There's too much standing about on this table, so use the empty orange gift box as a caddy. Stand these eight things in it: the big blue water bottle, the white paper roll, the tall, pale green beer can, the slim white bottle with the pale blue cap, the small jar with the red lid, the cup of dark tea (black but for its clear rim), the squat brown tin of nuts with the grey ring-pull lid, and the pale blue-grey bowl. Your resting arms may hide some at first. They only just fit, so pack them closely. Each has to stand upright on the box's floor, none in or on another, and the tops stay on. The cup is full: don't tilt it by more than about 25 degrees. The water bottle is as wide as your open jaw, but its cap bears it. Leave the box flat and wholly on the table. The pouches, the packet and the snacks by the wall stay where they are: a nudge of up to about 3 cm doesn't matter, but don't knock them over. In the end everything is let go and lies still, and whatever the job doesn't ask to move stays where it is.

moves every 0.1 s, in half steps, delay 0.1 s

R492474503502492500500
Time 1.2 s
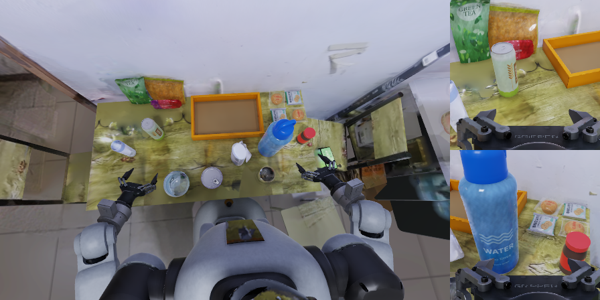C575 R588692291469554578593500537102e598650150 L424691283513557581598506481102e433642135

R483450508506486503500
R474420513510478503500
R470406514512474504500e573474524
R470398516512472502500e587468530
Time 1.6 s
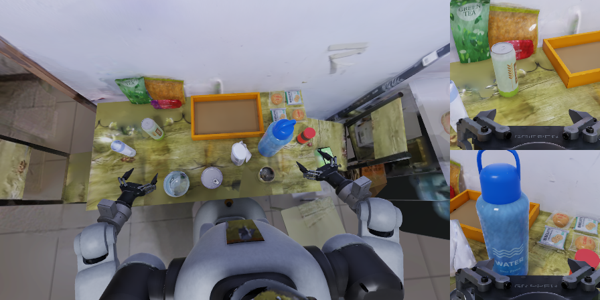C575 R584681292458549576588501547102e604649152 L424691283513557581598506481102e433642135

R468404514510472501500
R468402514510472503500
R470400516511472506500e580474552
R486442512508486503500e554472530
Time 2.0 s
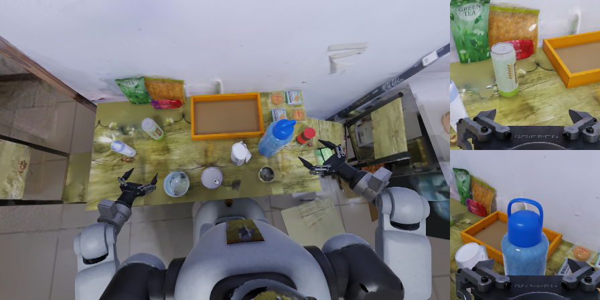C575 R577661294441541570577501564102e618646160 L424691283513557581598506481102e433642135

R501488504
hold
hold
hold
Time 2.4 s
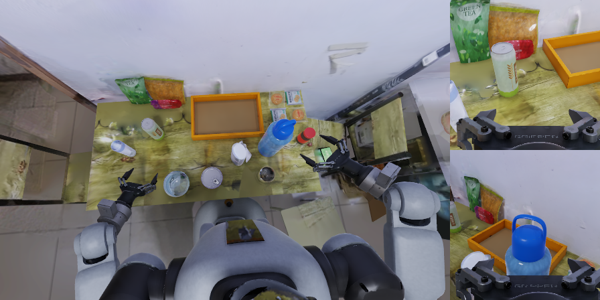C575 R576657295439540568574500567102e625643163 L424691283513557581598506481102e433642135

R483512520
R464526541500500498500
R458526539e554476546
R459526537e560466549
R456536538
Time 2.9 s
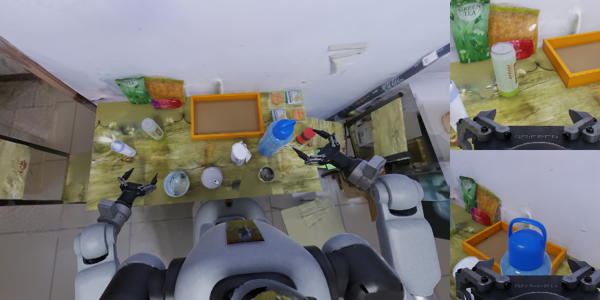C575 R571660303440540569575499566102e631642169 L424691283513557581598506481102e433642135

R456536538
R470520526e540478548
R477516523e541468542
R479522519
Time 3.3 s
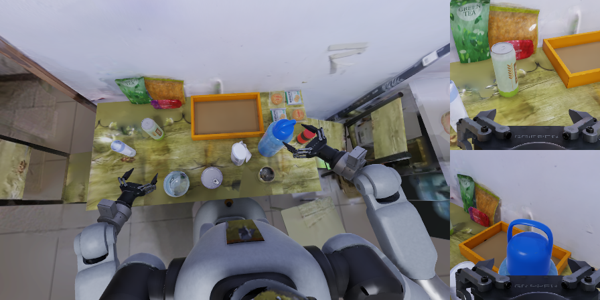C575 R564665310439540569575499567102e639638179 L424691283513557581598506481102e433642135

R479520519
R481514518e527478540
R486510514e527470536
R489514509
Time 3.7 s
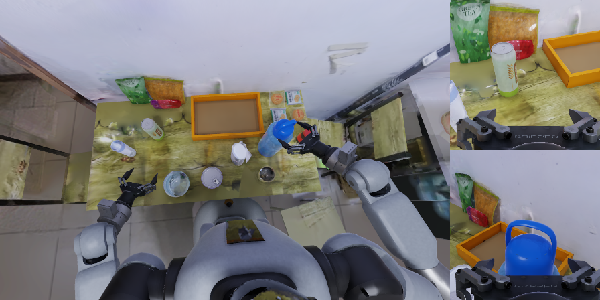C575 R560668314439540569574499567102e644634186 L424691283513557581598506481102e433642135

R491512507
R493508509
R493506509e516480527
R493506509e518474527
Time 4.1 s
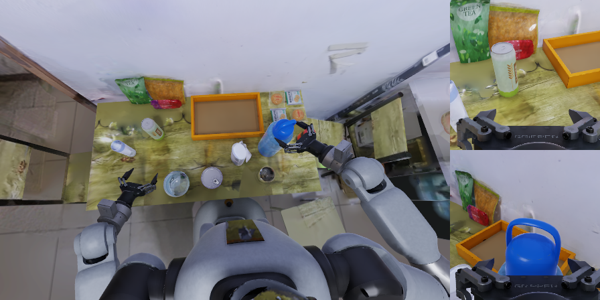C575 R559670315439540568574499567102e647631190 L424691283513557581598506481102e433642135

R493510505
R498508502498498500460
R500502502498498500460
R500500502500500500460
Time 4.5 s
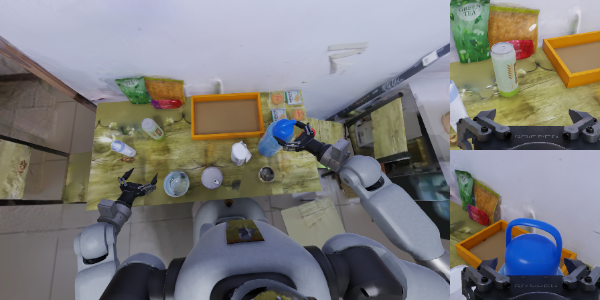C575 R558671316439541568574500567085e649628193 L424691283513557581598506481102e433642135

R500500502500500500475
R500500500500500500475
R500500500500500500475
hold
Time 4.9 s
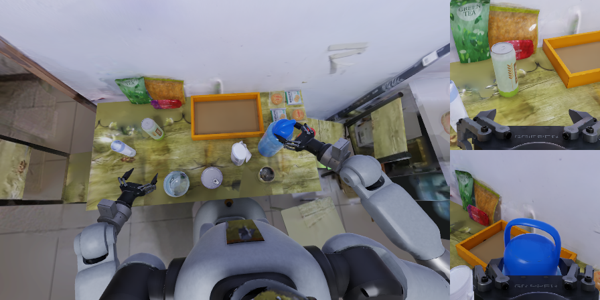C575 R558671316439541568574500567075e649628193 L424691283513557581598506481102e433642135

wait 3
R500476498
R499454496
R489428492504496501490
R477410489506494503490e506484501
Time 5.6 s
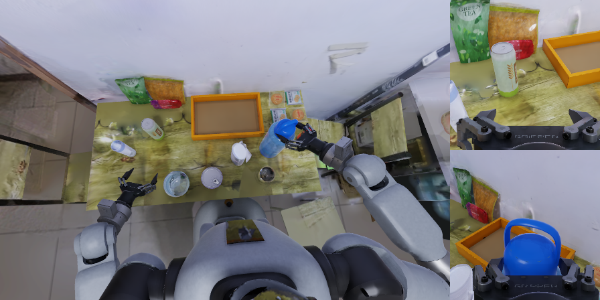C575 R559668315439543567574501567075e649628193 L424691283513557581598506481102e433642135

R475428492504494503490e512472512
R474452496504492499490
R475470505504494499490
R472470510504494501490
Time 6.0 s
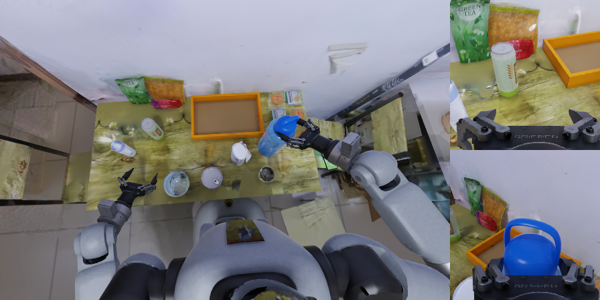C575 R555658314437543565572501570075e650624196 L424691283513557581598506481102e433642135

R456470528504492501490e530436577
R445474545504490501490e533404612
R456484540504492499490
R462492543502494500490
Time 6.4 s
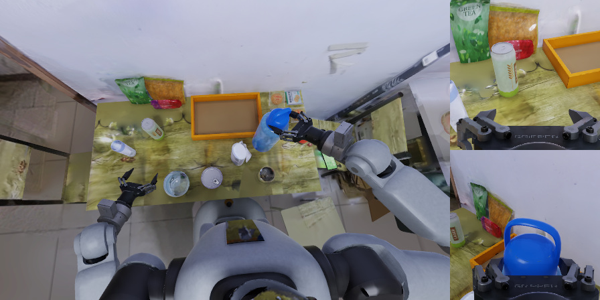C575 R547654319434542562568501573075e655612211 L424691283513557581598506481102e433642135

R456488554504494501490
R453488562504494499490
R470492542
R470494540502496500490
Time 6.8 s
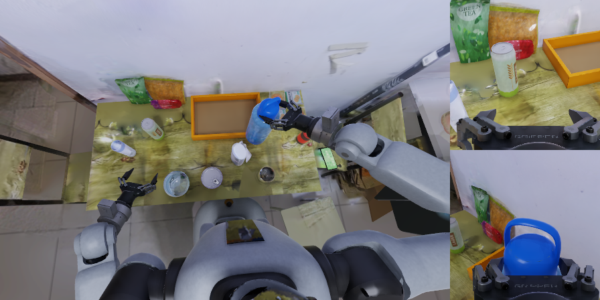C575 R540654329432542560566500575075e654594232 L424691283513557581598506481102e433642135

R460490553504496503490
R452484568506494501490
R471488546
R469488546
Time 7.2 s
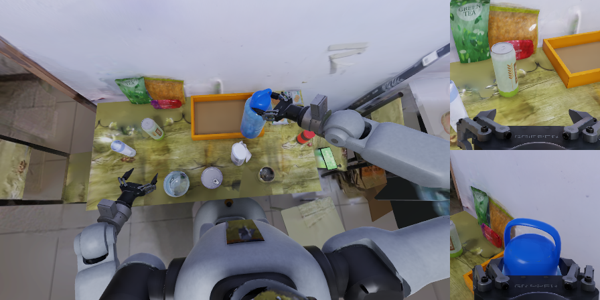C575 R533655337430542558564500577075e648583247 L424691283513557581598506481102e433642135

R458486555504496503490
R448482567506494503490
R467482550
R467486548
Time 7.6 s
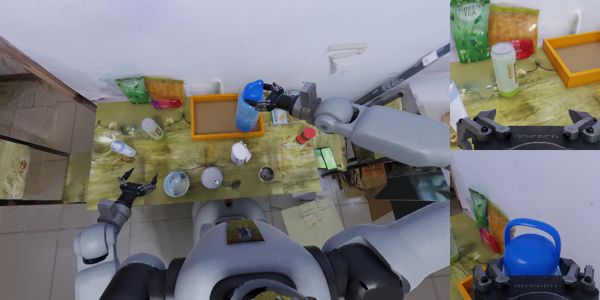C575 R527656347429542556562500578075e641579259 L424691283513557581598506481102e433642135

R456486554504498503490
R446480567504496503490
R463478547504496503490
R465482546506496503490
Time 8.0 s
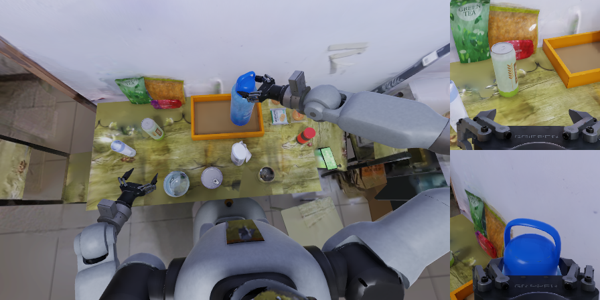C575 R520656355428543555561500579075e634577269 L424691283513557581598506481102e433642135

R461486549e468510540
R455482550503498505490
R469478536
R474484529
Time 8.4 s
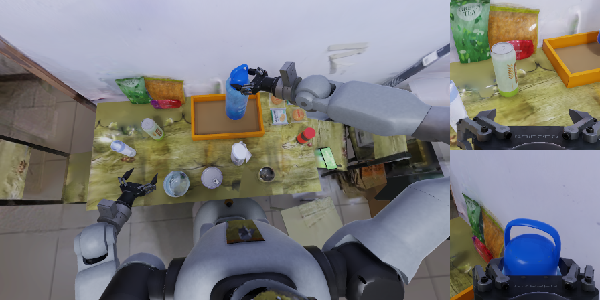C575 R514657363427543554559500580075e628578276 L424691283513557581598506481102e433642135

R474484527504498503490
R472482524
R477480523
R481480518
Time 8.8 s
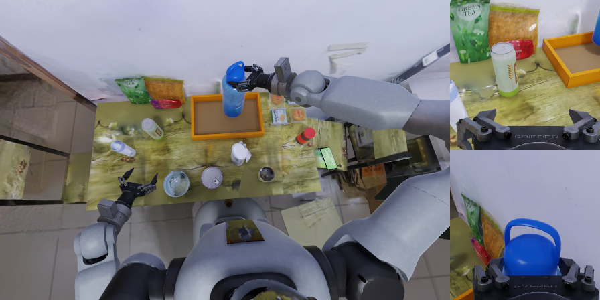C575 R511658366427543553559500581075e624578280 L424691283513557581598506481102e433642135

R482480516
R482478516
R482478516503498505490
R482478516503498505490
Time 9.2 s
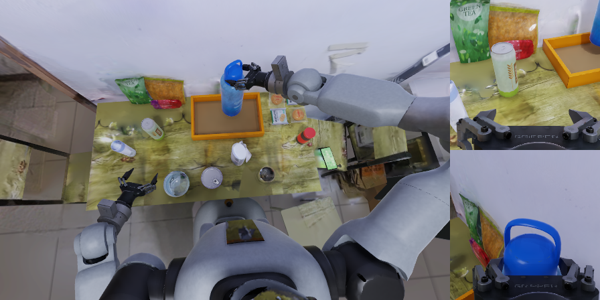C575 R509658368427543553558500581075e622578282 L424691283513557581598506481102e433642135

R482480516
R484478512
R487478508
R491476509
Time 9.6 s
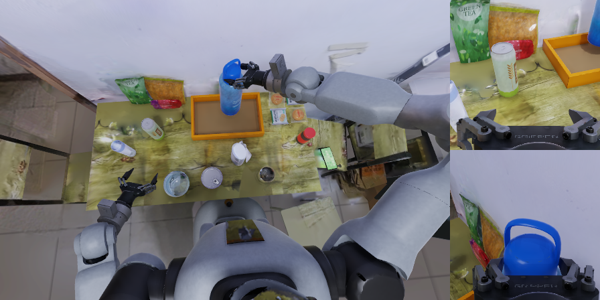C575 R508658369427543552558500581075e621579283 L424691283513557581598506481102e433642135

R491478509
R491476509
R491476507
R491482505
R495490503
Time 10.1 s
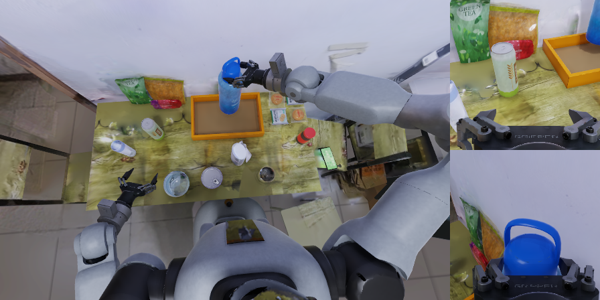C575 R507657370426542553558500581075e621579283 L424691283513557581598506481102e433642135

R497494504
R500494502
hold
hold
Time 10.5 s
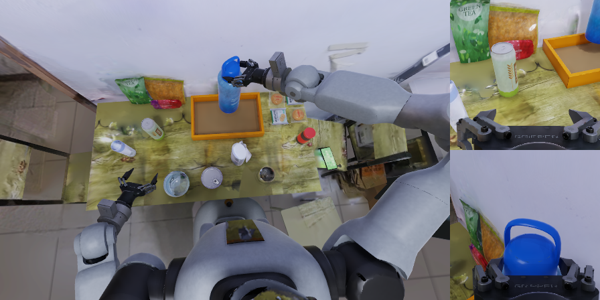C575 R507656370426541553558500581075e621579283 L424691283513557581598506481102e433642135

hold
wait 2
R500508498
R498516498
R500536498
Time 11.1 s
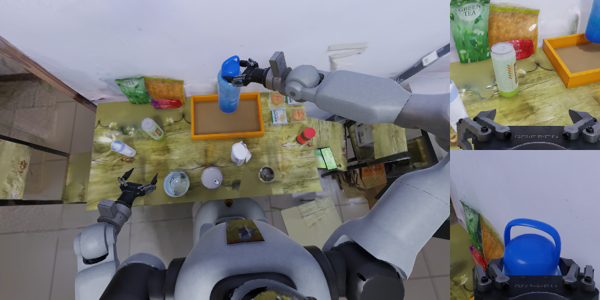C575 R506656370426540553558500582075e620579283 L424691283513557581598506481102e433642135

R502550498
R504552499
R506536501
R504528501
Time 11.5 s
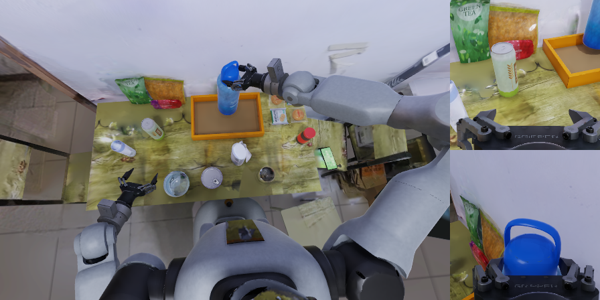C575 R506662370425540553558500582075e620582285 L424691283513557581598506481102e433642135

R504528503
R504530501
R506530501
R504524501
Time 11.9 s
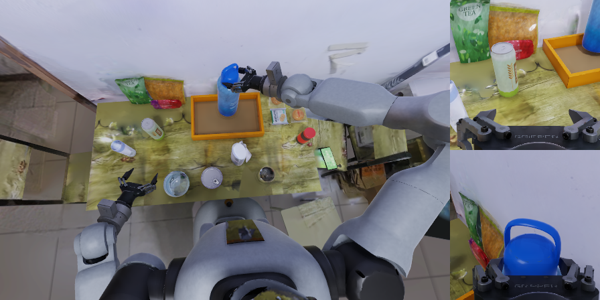C575 R506665370425540553558500582075e619583286 L424691283513557581598506481102e433642135

R504524501
R504524499
R504524499
R504518501
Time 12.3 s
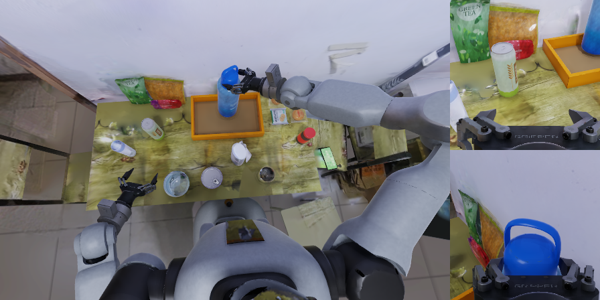C575 R506668370425540553558500582075e619585286 L424691283513557581598506481102e433642135

R504514501
R504510501
R504510501
R502510500
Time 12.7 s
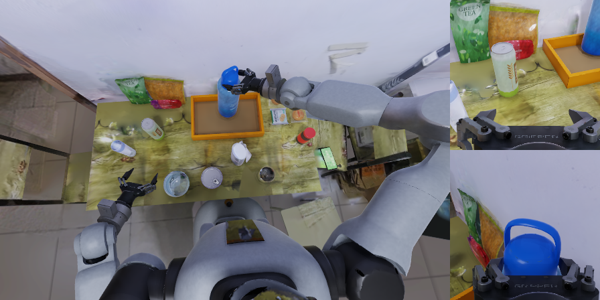C575 R506669370425540553558500582075e618585287 L424691283513557581598506481102e433642135

R502508500
R502506498
hold
hold
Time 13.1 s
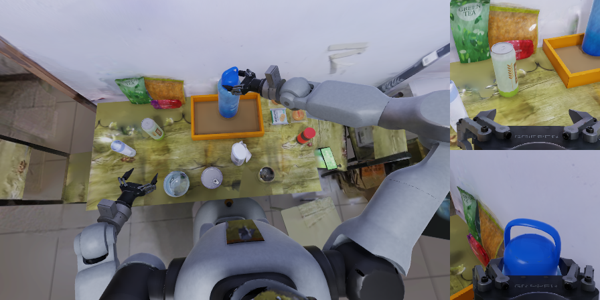C575 R506670370426541553558500582075e618585287 L424691283513557581598506481102e433642135

hold
hold
R500500500500498500514
R500500500500498500514
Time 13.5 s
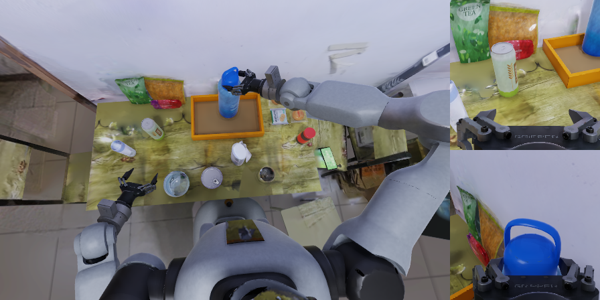C575 R506670370426541553558500582076e618585287 L424691283513557581598506481102e433642135

R500500500500500500512
R503514494
R503514492
R503512494
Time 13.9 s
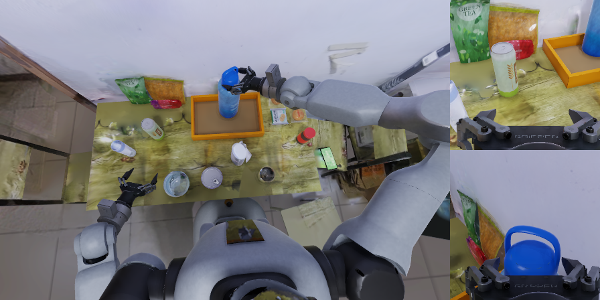C575 R506668371425540553558499582088e618585287 L424691283513557581598506481102e433642135

R501508496
R518494484
R536482471
R558460462
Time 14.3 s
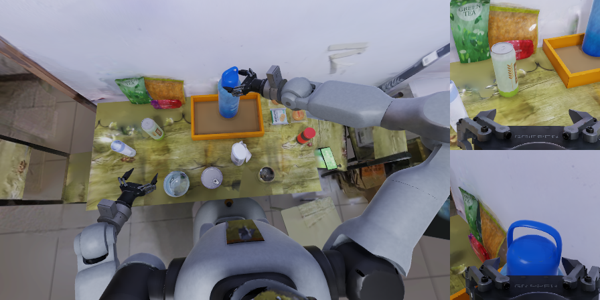C575 R508668369425541553558500582088e621584284 L424691283513557581598506481102e433642135

R565448455
R567436455
R563432454
R536454473
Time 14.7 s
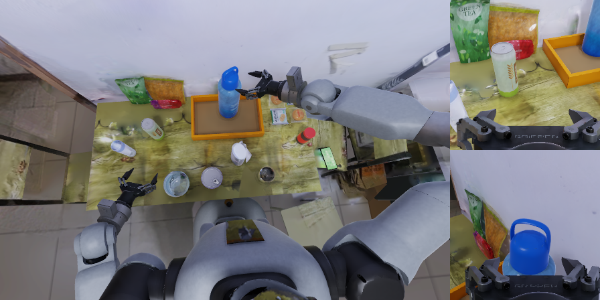C575 R521659360426541553558500582088e632580273 L424691283513557581598506481102e433642135

R511480491
hold
hold
hold
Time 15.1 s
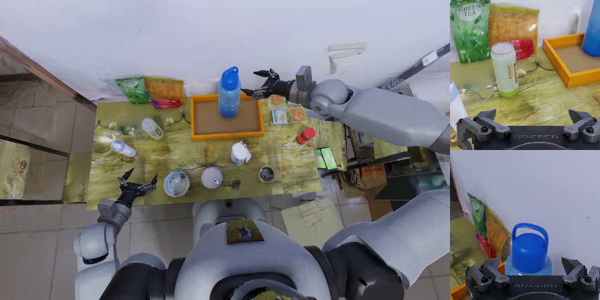C575 R524655358425541553558500582088e636579267 L424691283513557581598506481102e433642135

R526512489498500498493
R549526479497502495493
R549526483497502495494
R545524482497502495500
R551528479
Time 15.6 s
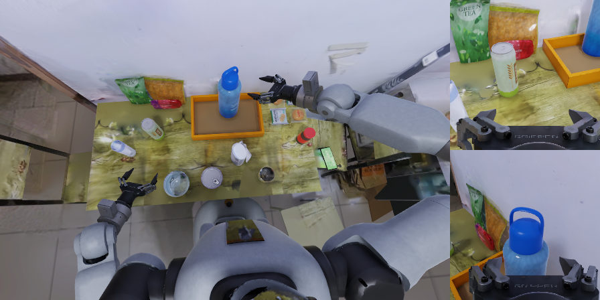C575 R532659354427544552558499582082e640580262 L424691283513557581598506481102e433642135

R562534474497502495500
R543524482
R540520485496502497500
R549528479497502495500
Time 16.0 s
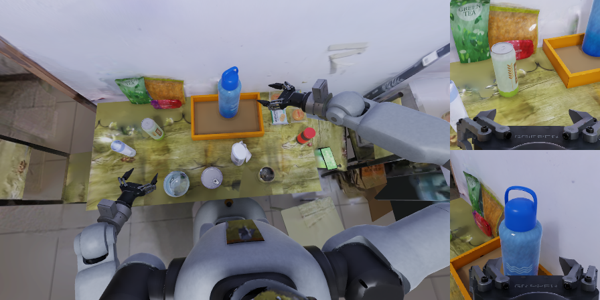C575 R542665350429547552559499581081e644582256 L424691283513557581598506481102e433642135

R564536477495504493500
R543522482
R541520483498502498500
R551526479497500495500
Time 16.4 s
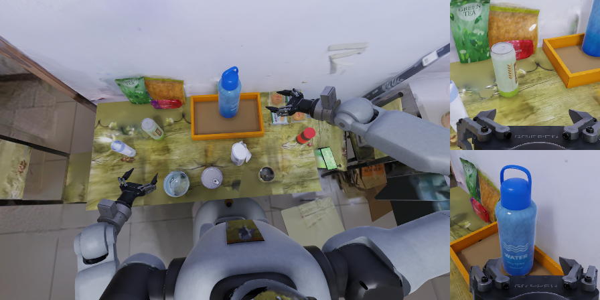C575 R551670346431551552560499580081e648585249 L424691283513557581598506481102e433642135

R564536475495502495500
R546522488e515524466
R546522488497504495500
R555526481497502494500
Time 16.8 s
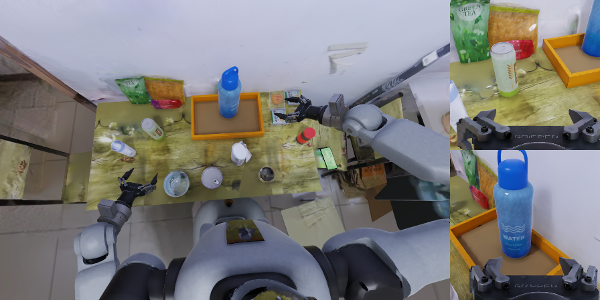C575 R561676341433554550560500580081e651589241 L424691283513557581598506481102e433642135

R566530479497504495500
R548522489
R546520488497504495500
R557524484497502494500
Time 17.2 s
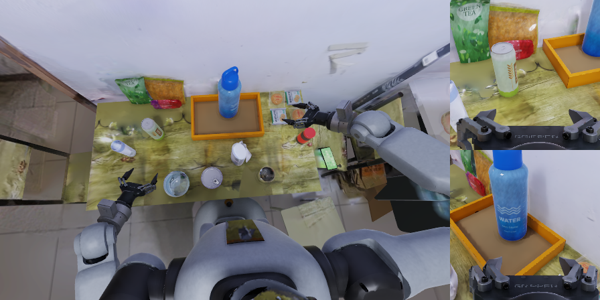C575 R571681337435558550561500579081e654594234 L424691283513557581598506481102e433642135

R568530479497504495500
R548522489
R546522488496502497500
R557526482497502494500
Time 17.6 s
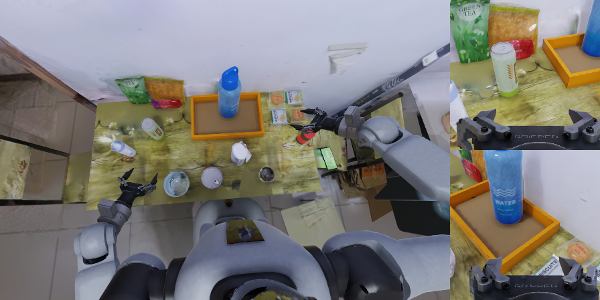C575 R581686333437561549561500579081e655599227 L424691283513557581598506481102e433642135

R571532480495504493500
R546520486
R548520491499504496500
R557526482497504495500
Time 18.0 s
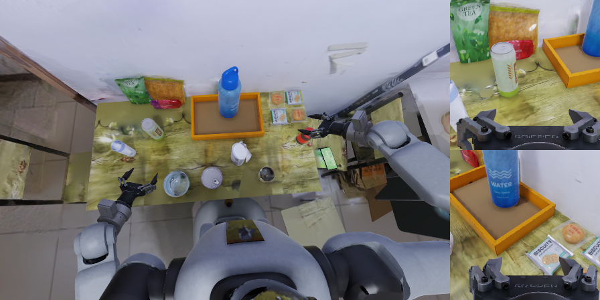C575 R591691329440565547562500579081e656603220 L424691283513557581598506481102e433642135

R568530479497504495500
R548518491
R546522488499504496500
R549530483497502495500
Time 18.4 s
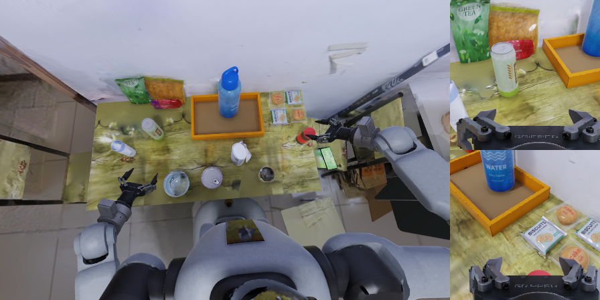C575 R601696325443568546563499578081e656608215 L424691283513557581598506481102e433642135

R553534481495504495500
R544528486497502495500
R527516492
R521516493498502498500
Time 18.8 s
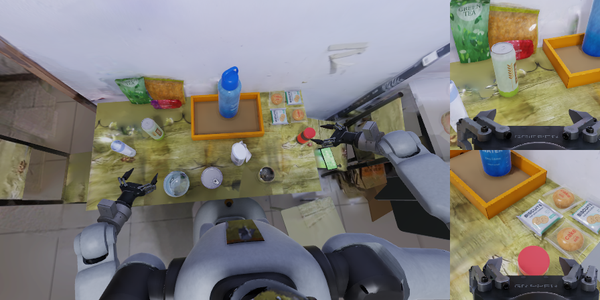C575 R609702322445570545563500577081e656610212 L424691283513557581598506481102e433642135

R519520491
R519522491498502498500
R517520492
R513514494
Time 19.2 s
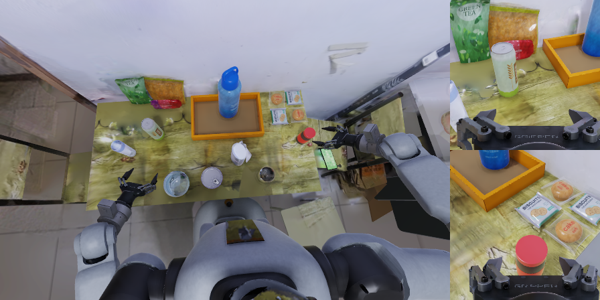C575 R612705320446572545564500577081e656610212 L424691283513557581598506481102e433642135

R513512496498502498500
R513512496
R511512495
R513512496
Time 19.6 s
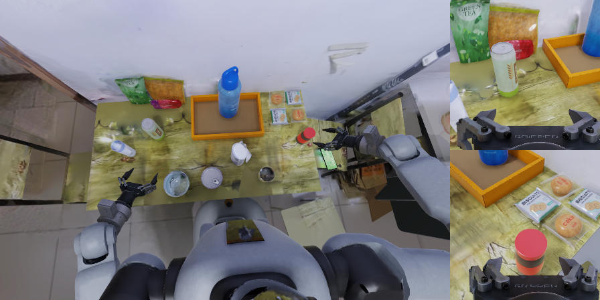C575 R613707319447572545564500577081e656610212 L424691283513557581598506481102e433642135

R508508497
R506506499
R504504501
R504502501
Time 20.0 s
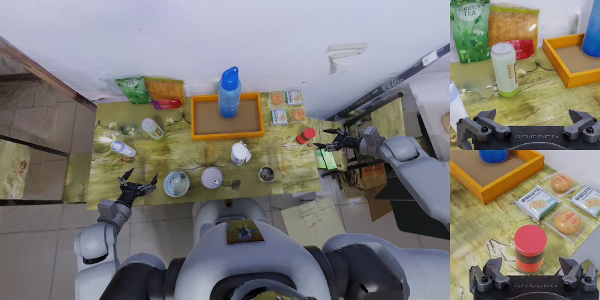C575 R614708318447572544564500577081e656610212 L424691283513557581598506481102e433642135

R504502503
R504500503
hold
hold
